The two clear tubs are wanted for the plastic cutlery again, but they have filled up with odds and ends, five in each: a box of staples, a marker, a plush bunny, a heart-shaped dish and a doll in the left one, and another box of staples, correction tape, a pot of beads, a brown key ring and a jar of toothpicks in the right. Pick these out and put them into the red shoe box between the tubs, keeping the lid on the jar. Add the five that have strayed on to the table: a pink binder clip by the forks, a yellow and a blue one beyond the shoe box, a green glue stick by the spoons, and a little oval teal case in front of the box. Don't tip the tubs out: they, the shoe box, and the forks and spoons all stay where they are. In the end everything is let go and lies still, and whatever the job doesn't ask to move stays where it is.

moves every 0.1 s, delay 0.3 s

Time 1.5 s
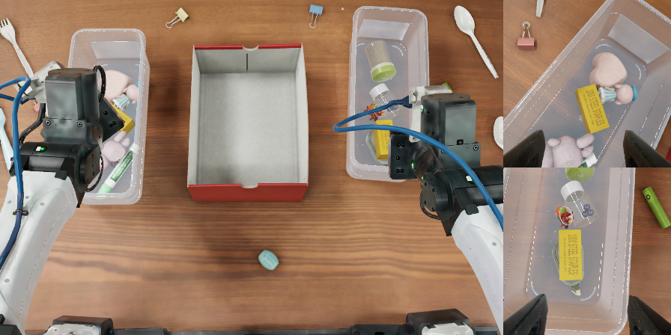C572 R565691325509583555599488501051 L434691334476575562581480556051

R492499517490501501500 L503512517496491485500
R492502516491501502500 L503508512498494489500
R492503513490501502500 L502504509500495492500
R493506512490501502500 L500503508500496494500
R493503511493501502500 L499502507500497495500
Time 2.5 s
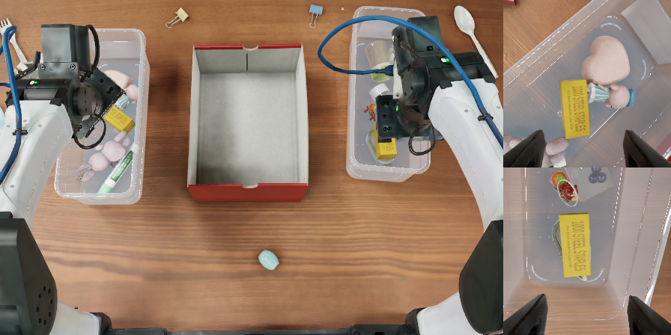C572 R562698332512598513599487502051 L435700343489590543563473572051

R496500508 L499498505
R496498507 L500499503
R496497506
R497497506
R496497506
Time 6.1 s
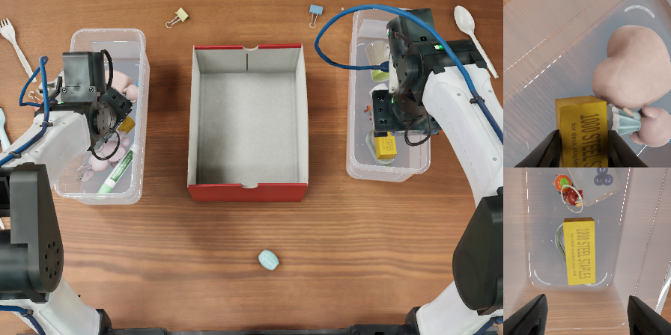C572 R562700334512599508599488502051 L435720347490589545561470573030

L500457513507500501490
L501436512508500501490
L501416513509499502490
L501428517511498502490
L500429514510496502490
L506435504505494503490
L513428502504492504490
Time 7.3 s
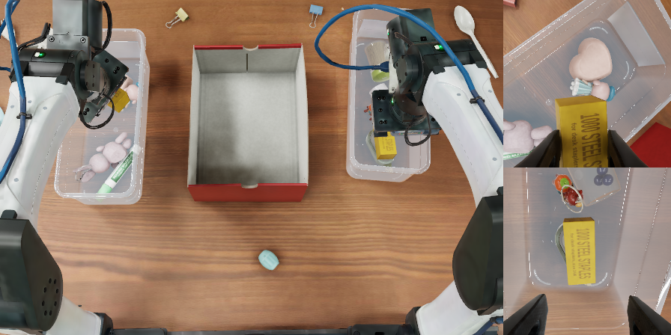C572 R562700334512599508599488502051 L441689346485591540558475578030

L537488501503487503490
L538491501504487503490
L538491500504487503490
L538489501505487503490
L539489502505487503490
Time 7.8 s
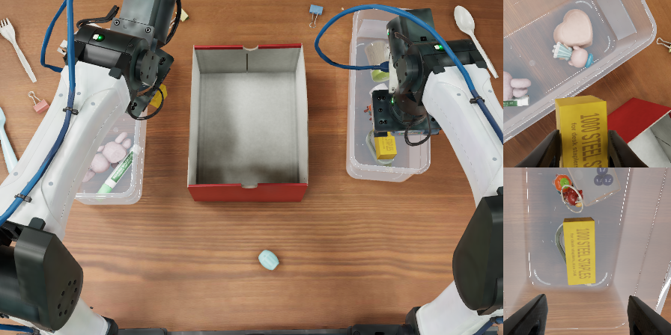C572 R562700334512599508599488502051 L456683344480590538551477583030

L539492500504487503490
L538495499504488503490
L525495502505490502490
L520500501504491503490
L516503501502491504490
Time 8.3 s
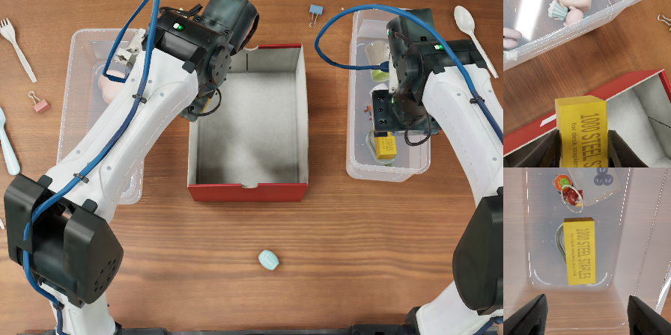C572 R562700334512599508599488502051 L475683342472591532542482589030

L518506500501493505490
L515504501502495504490
L510503502502496503490
L506501503502496503490
L504502502502497503490
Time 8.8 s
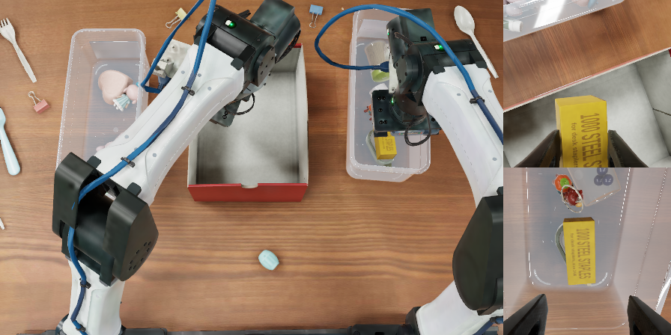C572 R562700334512599508599488502051 L484688340466591526534486593030

L505503501502498504490
L505502501501499504490
L505503501501499504490
L504500502502500503490
L503498502502500503490
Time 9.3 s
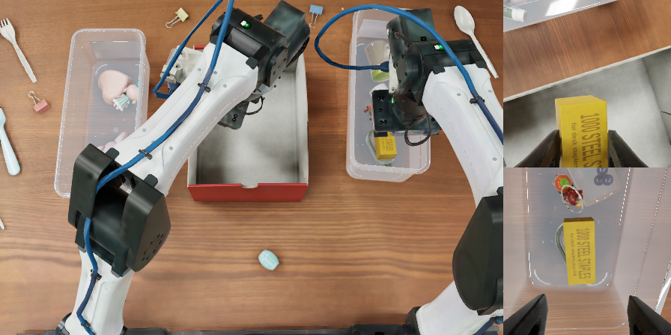C572 R562700334512599508599488502051 L486691340464590522530489595030

L503498502502500503490
L503498502502500503490
L503497502502501502490
L503495502503501502490
L503494502503501502490
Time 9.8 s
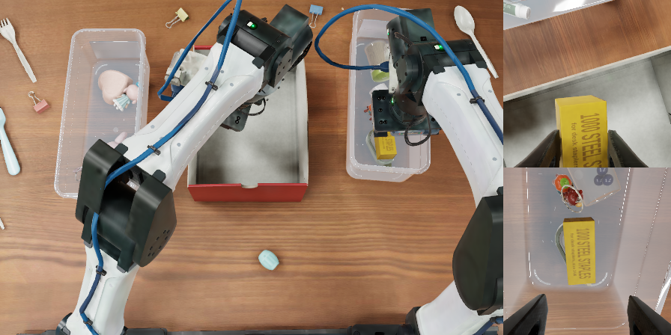C572 R562700334512599508599488502051 L486693340462590520528491596030

L503494502503501502490
L503494502503501502490
L503494502503501502490
L501496502
L500498502
hold
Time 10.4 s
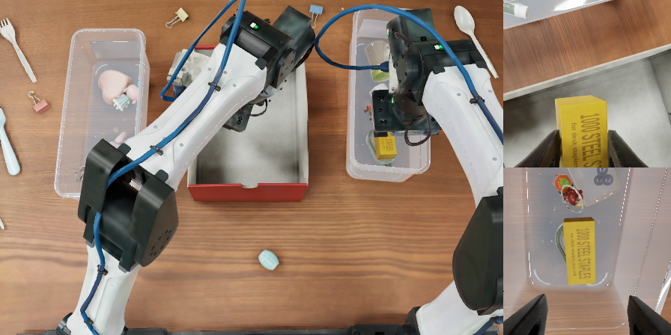C572 R562700334512599508599488502051 L486693340461590521529490595030

hold
hold
hold
hold
hold
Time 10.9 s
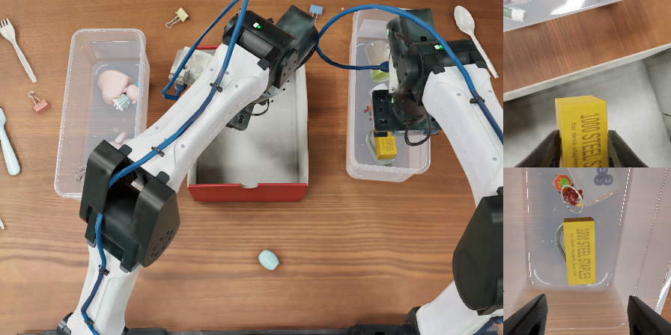C572 R562700334512599508599488502051 L487692340460589522529489595030

hold
R499513503 L499515500
R498526506 L497530500
R498536505 L493543497
R499542498496500500500 L490545494497500501490
R500531494496501500500 L491529494
R501519493497501500500 L490528494497500501490
R501510494 L491534496
R501508494 L491528495497500501490
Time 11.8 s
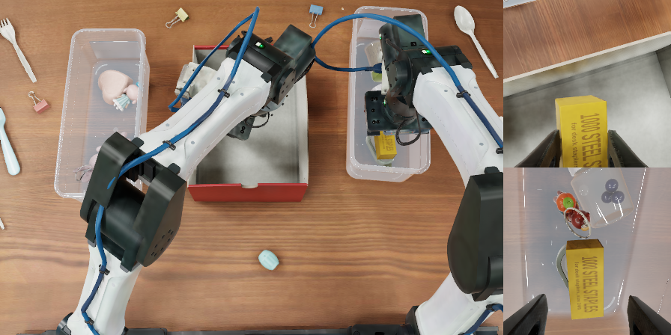C572 R561709337511599509599488502051 L487705341461589523529488595030

R501508494 L490518493496500502490
R501508494 L492509495497500501490
R501506495 L493507497
R501515497 L493506497
R501524498 L492506496
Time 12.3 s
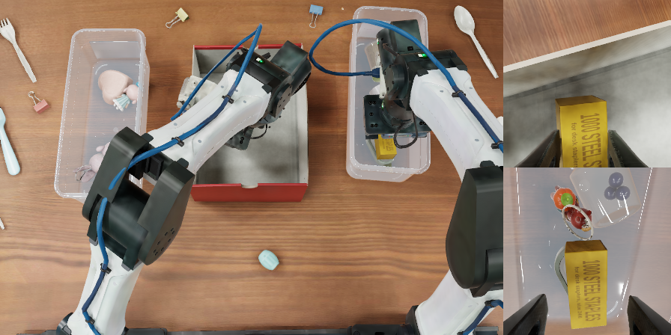C572 R561711337512599508599488502051 L487713340460589523529488595030

R501525497 L493514498
R501521496 L496521500
R501510498 L498516499
R501504499 L498511497
R501501499499500500460 L498505498498500501514
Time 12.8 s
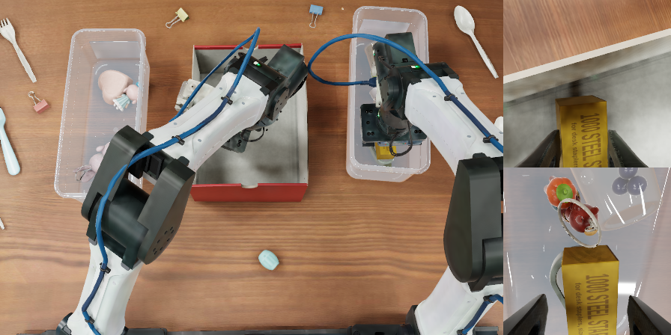C572 R561718336512599508599488502051 L485716340460589523529488595030

R501501500499500500460 L499505498498501500513
R501501500499500500471 L499505498498501500511
R501501500500500500472 L499504498
R501501500500500500472 L499504498
L499503499
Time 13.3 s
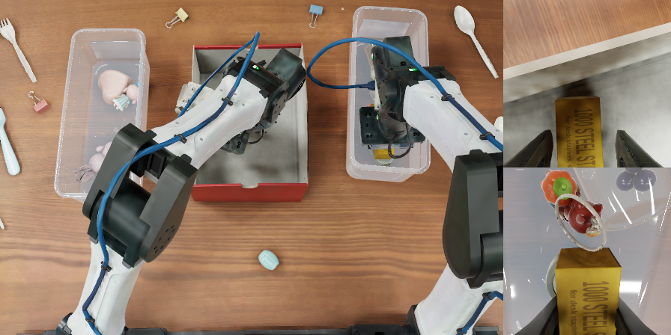C572 R561720336512599508599488502029 L485718340460589523529489595041

L500502499
hold
R500499501 L503494502502500499500
R499498502 L505487506504499498500
R498486510505500501490 L506468509506499496500
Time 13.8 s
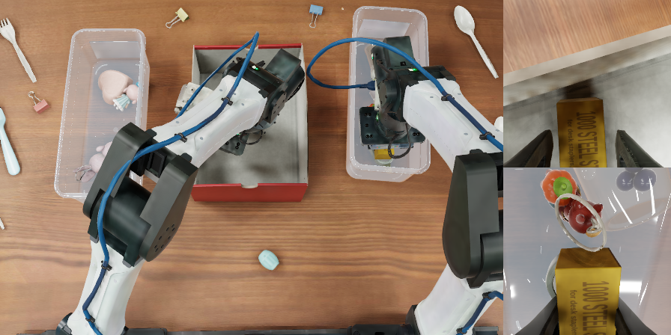C572 R561720336512599507599488502029 L485719340460589522530490595041

R498474518509500501490 L509449513509499494500
R497453516509499501490 L509428513512496492500
R497432514508499500490 L508413511514494489500
R497438514510499500490 L507427510514494490518
R495433514512498500490 L504428508515492489518
R494430505508497499490 L499429502513490490508
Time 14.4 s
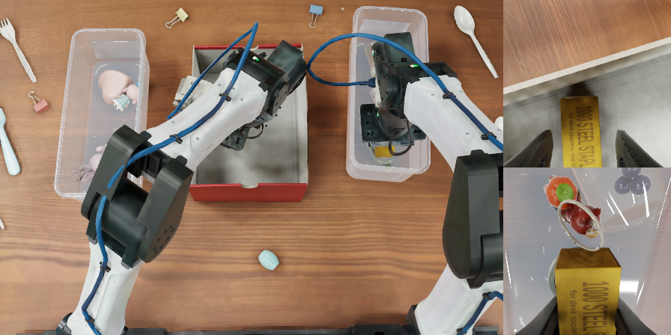C572 R561716336512599506599488502029 L485711340460589521529491595041

R485431503507496498490 L489435496511489491500
R476435505509495498490 L482441494511488492500
R479451505509496498490 L483455494508490494500
R475464501507498497490 L478467492506489495500
R471470499506499496490 L472474490505489495500
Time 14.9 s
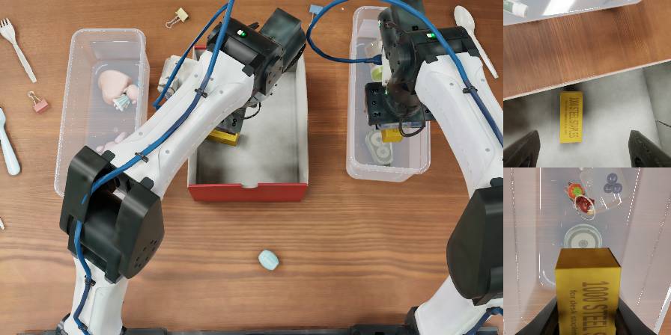C572 R559698336511599507599488504029 L484693340464590525522482596058

R463474498507498496490 L463476486504488496500
R461479499507499497490 L459479484502487497500
R462485497506500497490 L459482484501488497500
R462488497506500497490 L460486483501488497500
R462488497506500497490 L461486482501489497500
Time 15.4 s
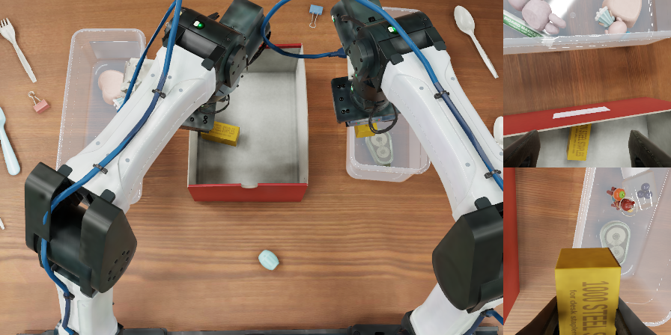C572 R545688334513599510598486512029 L473685336463590521509481598058

R462488497506501497490 L461485483502489497500
R462488497506501497490 L462486483502490498500
R463493496505500496490 L462488484501490498500
R464498495504500495490 L462490484500491498500
R471508495502500494490 L464497487496491498500
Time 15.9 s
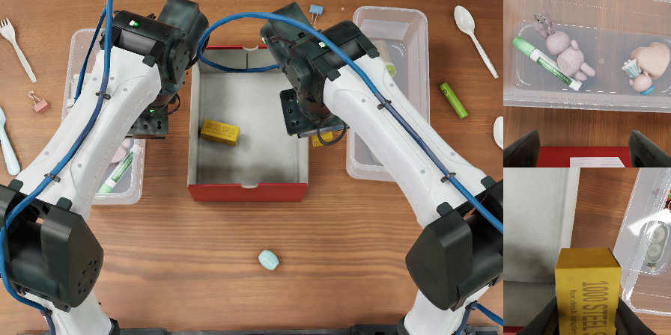C572 R526687330515598512597483518029 L453685330460591509490486599058

R478516496501499493490 L466504488493491498500
R489513500501500494490 L474512490490492498500
R495507503503500495490 L482520492488494497500
R498500505504500497490 L489521494488495497500
R499496505504500498490 L494517495491497497500
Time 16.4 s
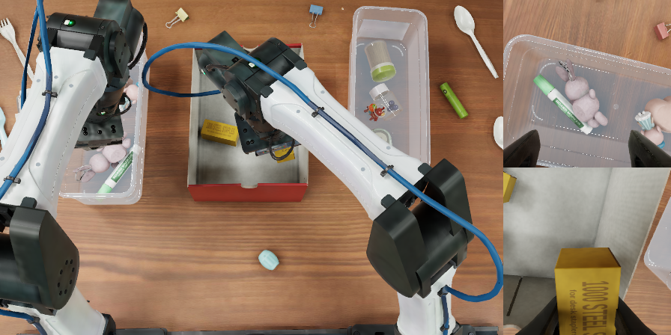C572 R513693325521597509595478522029 L438685326461592498476491597058

R499495505504500498490 L498512497493498498500
R499494505504500498490 L500509498495498498500
R499493505505500499490 L501507498495498498500
R499492505505500499490 L501505499496498498500
R499491505505500499490 L501503501497499499500
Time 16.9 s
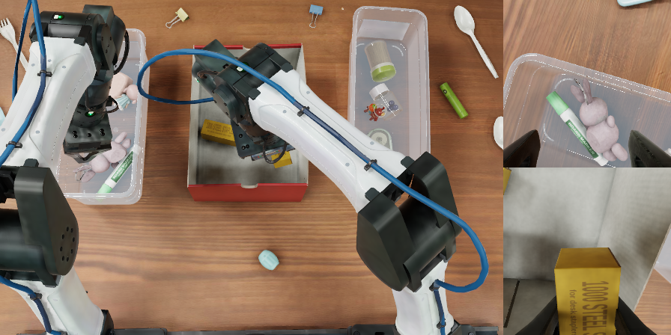C572 R512698325525597507594474522029 L432695323464591480469509595058

R499492504504499500490 L501500503
R499492504504500500490 L500499503500499499500
R499493503 L500499503500499499500
R498493503 L500499503
R499495501 L501497504
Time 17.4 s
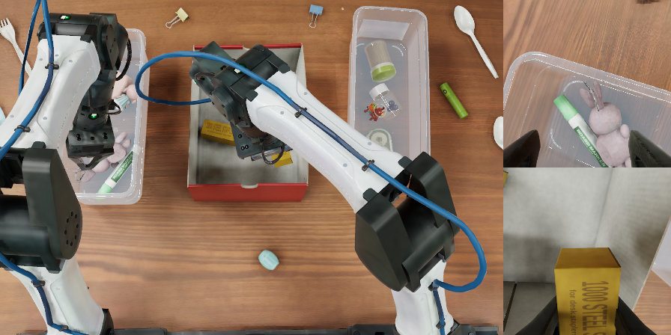C572 R512697325527596509593472522029 L432699321466590472468517593058

R499496501 L501495504
R500497500 L501494504
R500497500 L501494504
R500497500 L501494504
R500497500 L501495504
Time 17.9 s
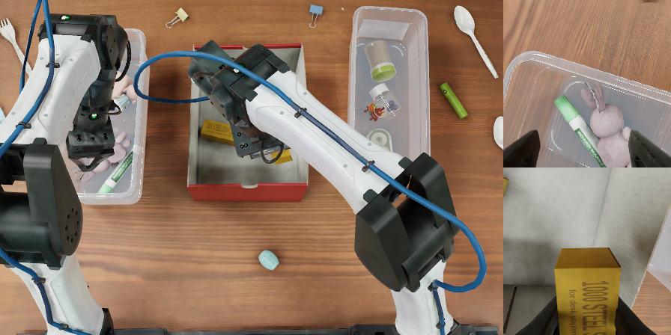C572 R512697326527596511593471521029 L432700321466589470467519593058

R500497500 L500496503
L500498502
hold
hold
hold
hold
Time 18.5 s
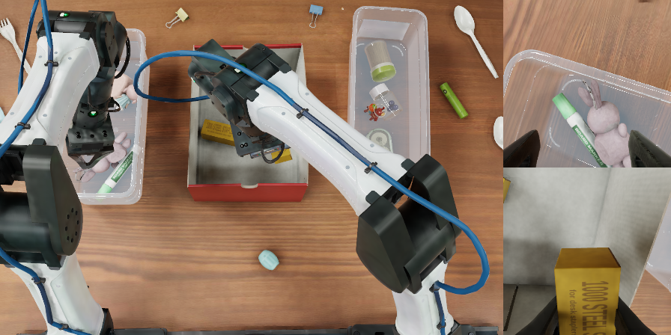C572 R512696326526596511594472521029 L432699322467590471467517593058

R500515500499500500509 L500513498505500500495
R500529500 L499526496511500499495
R504543496497500499500 L498533495511500499500
R508551492495500496500 L498527498509500499500
R509539491495500496500 L498514500506501500500
R509541492494500496500 L499504496
R509549493494500496500 L499499495
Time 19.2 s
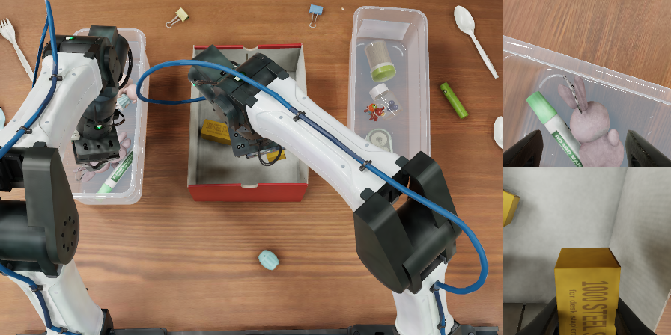C572 R510702328522596515595475520029 L432709324467593482467507594054

R510543491493500495500 L499498496
R512535488492500493500 L499498496
R510526489493500494500 L499498495
R510522491494500495500 L499497497
R510522491493500495500 L499511499
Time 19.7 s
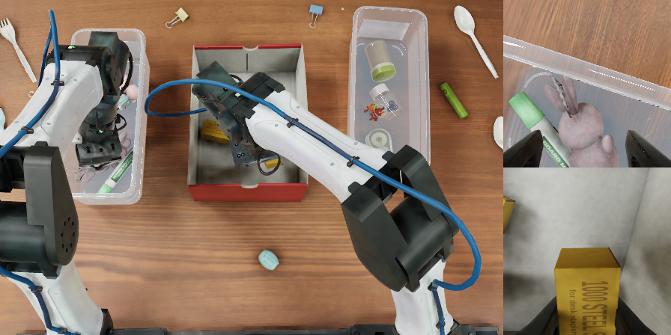C572 R509711329521596517595476519029 L432712325468593484467504594054

R510522491493500495500 L500527500
R508528493494500496500 L499530496
R505531495496500497500 L499528494496500501500
R503521498 L499522494495500501500
R503511498 L499517493494500501500
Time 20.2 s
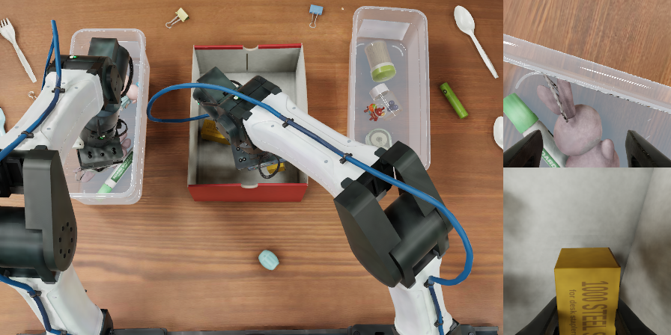C572 R510715327524596514594474520029 L432715325468594489468500595054

R501503500499500500514 L499513494495500501500
R501502500500500501512 L499512495496500501500
R501501500500500501506 L499512495496500501500
L499512495495500501500
L499509496496500500500
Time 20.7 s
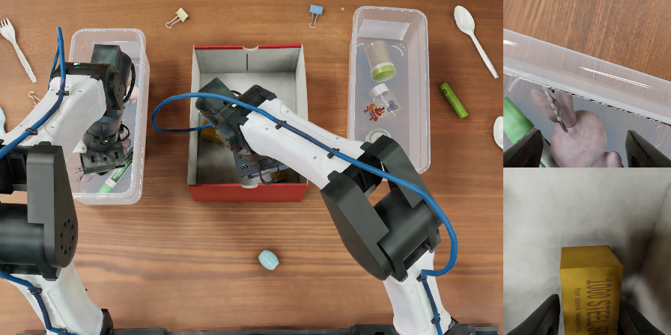C572 R512722326526596511594472521038 L432719325468594489468500595054

L499505499
hold
hold
R497492503501500502500 L500500501500500500495
R494486506503500503500 L500500501500500500495
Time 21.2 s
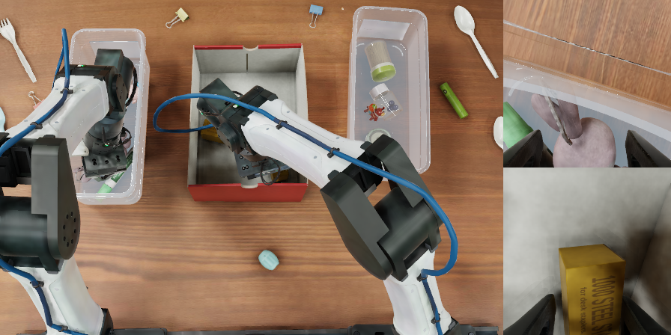C572 R512723326526596511594472521041 L432722324468594486468503595054

R492471509505500504500 L500500501500500500495
R489457512506500506500 L500500501500500500495
R487451514508500507500 L500499501500500500495
R489445513508500507500 L500499501500500500495
R494444507506500506500 L501500501500500500495
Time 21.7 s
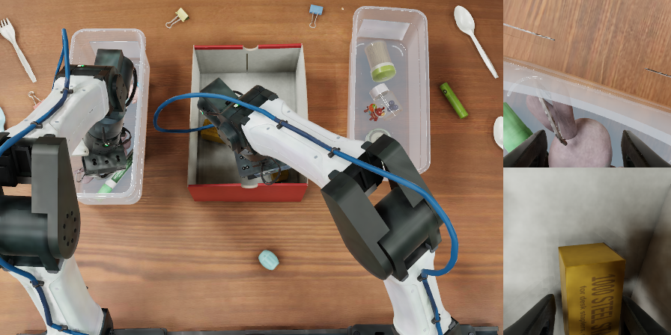C572 R512721326526596511594472521041 L432722324468593485468504595048

R496443505506501506500 L501500501500500500495
R496441506507501507518 L501500501500500500495
R496440505507502508518 L501499501500500500495
R497442504507502508508 L501499500500500500495
R502446508508502508500 L501499501500500500495
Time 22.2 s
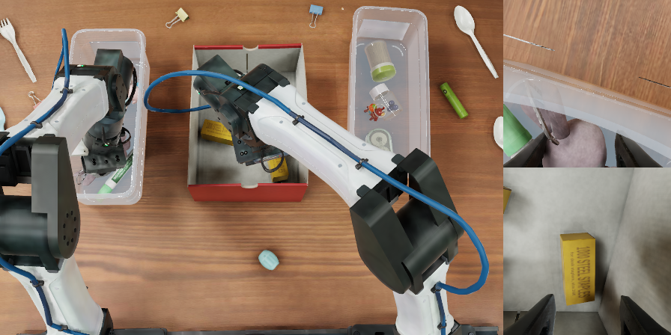C572 R511705327522597515595476520045 L432722324467593485468503595040

R506451512508502507500 L501499501500500500495
R509457513507502506500 L501499501501500500509
R507464511506501505500
R506472510505501505500
R506477510505500505500
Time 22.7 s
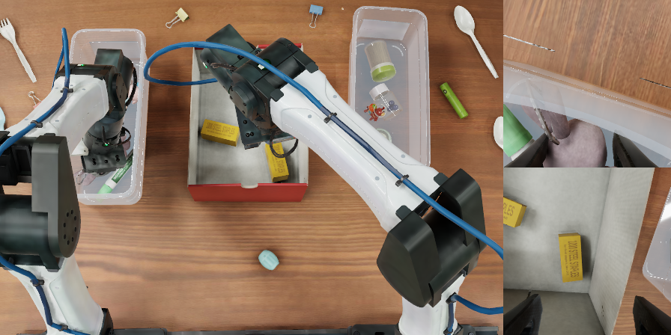C572 R513688329516597520597481516058 L432722324467593485468504595037

R507480510504500504500
R506480508504500503500
R504480508504500504500
R503480508505500504500
R504480508505500504500
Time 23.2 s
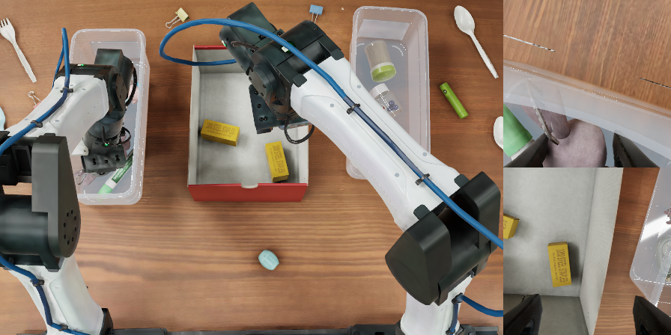C572 R517684333514597521597482514058 L432722324467593485468504595038

R503480508505499504500
R501480507505499504500
R498481505505499503500
R496481505505500503500
R496482504505500504500
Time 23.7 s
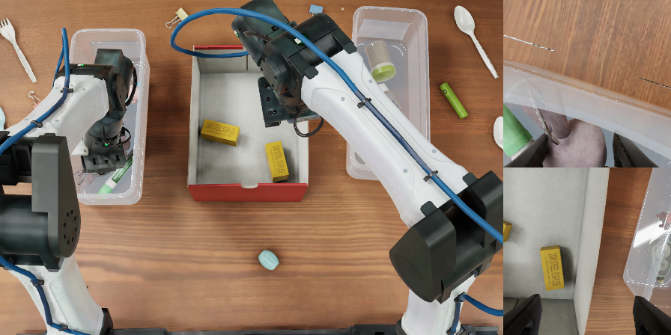C572 R520683335514597521598483514058 L432722324467593485468504595038

R497483503505500503500
R497484503504500503500
R497485503504500503500
R498490501503500502500
R500496499
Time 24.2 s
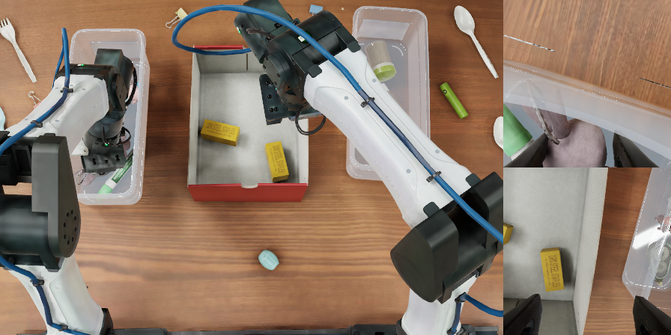C572 R520682336513597522598484514058 L432722324467593485468504595038

hold
hold
hold
hold
hold
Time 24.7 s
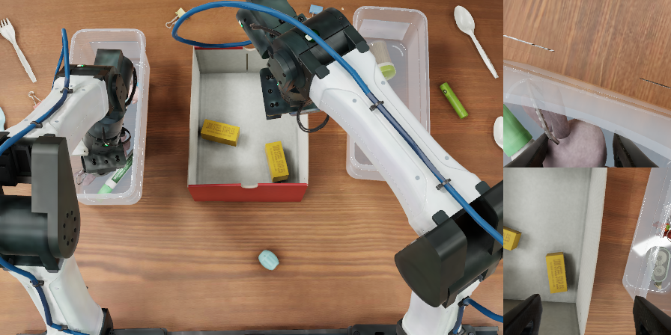C572 R519678336510596526598486513058 L432722324467593485468504595038

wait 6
R506506506 L500499501
R511510512498501499500 L500498502
R517513515497501498500 L502488511505500499500
R518516517497500498500 L503478519509500499500
R515516518497499499500 L505464518509501499500
R513515516497499499500 L507455514507501499500
R512514514497499499500 L510454508505501499500
R511511514 L509454507505504499500
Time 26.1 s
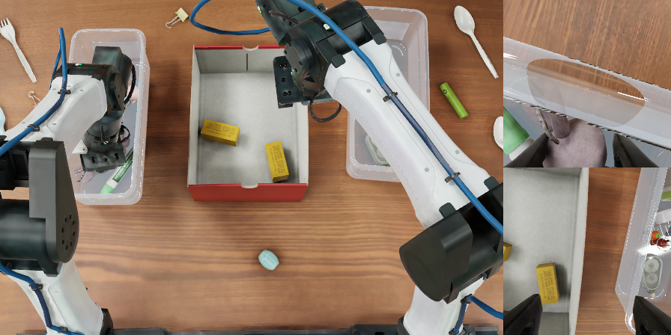C572 R524678342510596527599487510058 L432719325467594489468500595038

R511510515498498500500 L507455506505506499500
R510509516499499500500 L505454506506508499500
R510507517 L505453506506510499500
R510506517500499501500 L506452505505511499500
R510506518 L506453505504512499500
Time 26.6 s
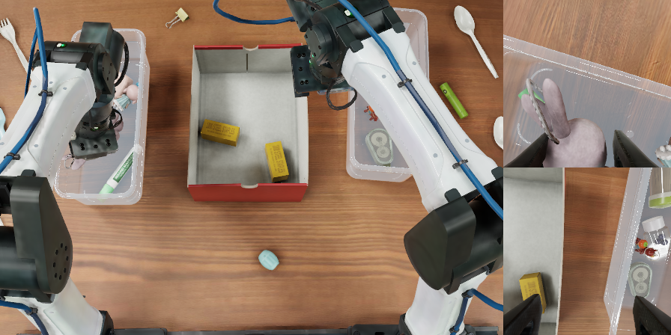C572 R530680346510596526599488509058 L433701325467594494469496595038

R513506520500499501500 L518460509503515499500
R514506522500499501500 L529466513502518499500
R516507524501499501500 L539479516502519498500
R516506524501499501500 L542489517502517497500
R516506523500499501500 L544498516501515497500
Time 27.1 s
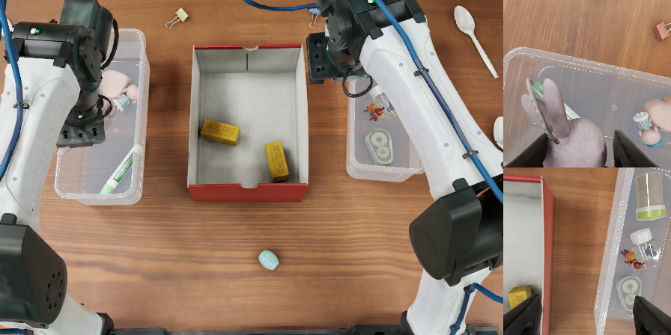C572 R536680352508596528599489508058 L435683325468595503480491598038

R516506524500499502500 L545502517500514497500
R516507524500499502500 L546506518499514498500
R516507524501499502500 L546507517499514498500
R516507524501499502500 L546506517500514497500
R516507523501499502500 L546505517501514497500
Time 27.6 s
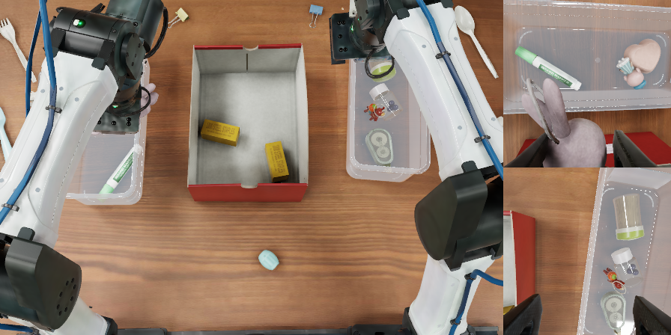C572 R543680359507595530599490505058 L450677329472595514498485599038

R517507523 L547505518501514497500
R517508523500499502500 L548506518500514498500
R516512522500499502500 L548506518500514497500
R516516519499499502500 L548507517500514497500
R514522516498499502500 L548507516500515497500
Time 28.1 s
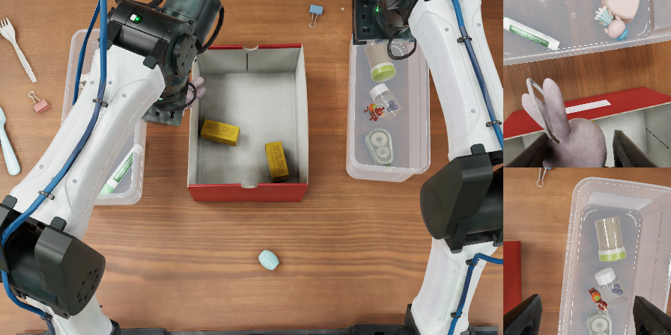C572 R552679368505594534600493503058 L469677335478595522515481597038

R513526515497500502500 L549507517500515498500
R511529514498500503500 L549510517500516498500
R510531514500500503500 L549512515499516498500
R507536508499500503500 L542524511496516500500
R504541500495500502500 L536533507493516501500
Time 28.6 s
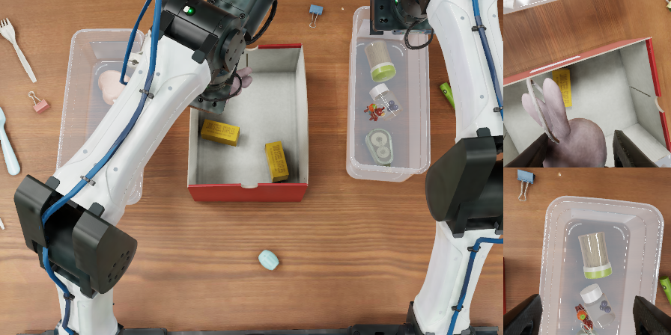C572 R558683373504594535600495501058 L484676340486595528527476593038

R501532497495499502500 L525531504493512502500
R500525498496499502500 L519531503493511502500
R501524497496499501500 L515528503495510502500
R501523497496499501500 L514528503495509502500
R501522497496499501500 L511530500493508503500
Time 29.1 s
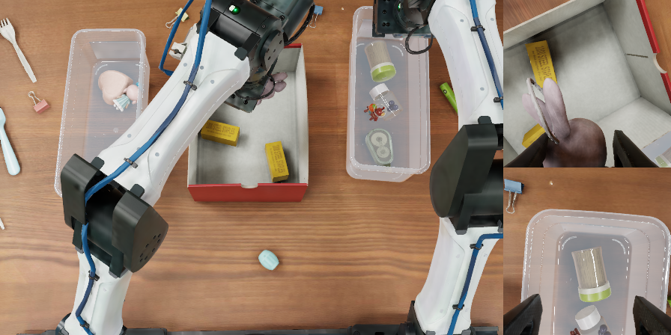C572 R561691378501593538600499499058 L498683343491596526542480588038

R501519498497499501500 L509531498493507503500
R501517497497500501500 L508529498493507503500
R501517497496500500500 L507527498494506503500
R501515497497500500500 L505528498493506503500
R501515498497500500500 L505530498493506504500
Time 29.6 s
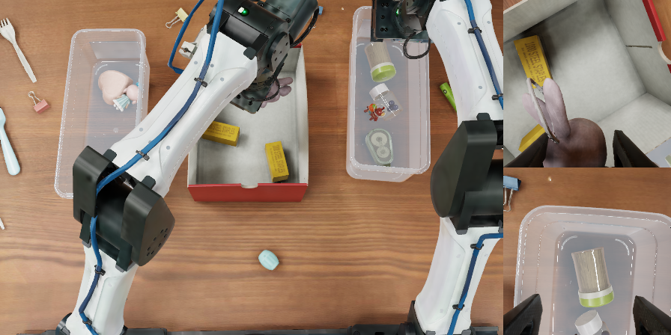C572 R561695378501593537600500499058 L500687345493597525547481586038

R501516497497500500500 L504530498493505504500
R501514497497500500500 L504528498494505503500
R501514496496500500500 L503525498494504503500
R501512497497500500500 L503522497494504503500
R501512497497500501500 L503521498495503503500
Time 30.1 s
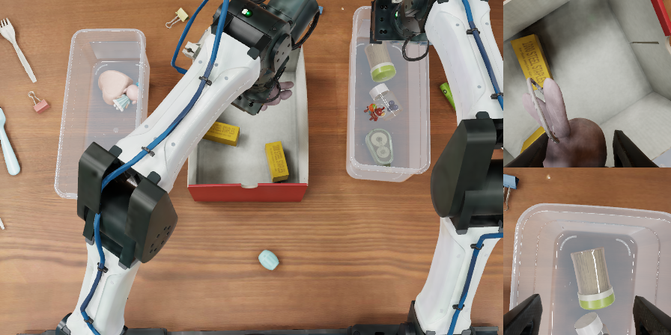C572 R561696378501593538600500499058 L500690345492597523550484585038

R501512497497500500500 L503520498495503502500
R501512497497500500500 L503520498495503502500
R501510498 L503517498496503502500
R500509499 L502510498497502501500
R500508499 L502503499
